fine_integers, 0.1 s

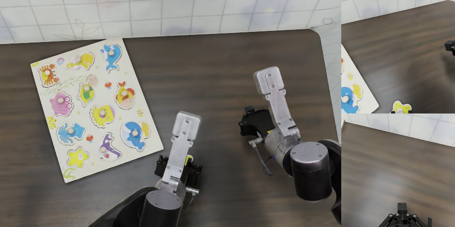R 466 -171 60, 68 18 -71, 26 -97 0, 0. L 376 -17 32, 55 -21 -81, -34 -94 1, 24. Camera 163 23 978, 32 -3 -95, -8 -100 0
46554,-17051,6019,-27970,-3666,-11484,0,37573,-1681,3191,28338,-4979,9281,2440

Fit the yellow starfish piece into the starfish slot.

46565,-17040,6044,-27963,-3675,-11482,19,38142,-1872,2314,28351,-5053,9293,2470
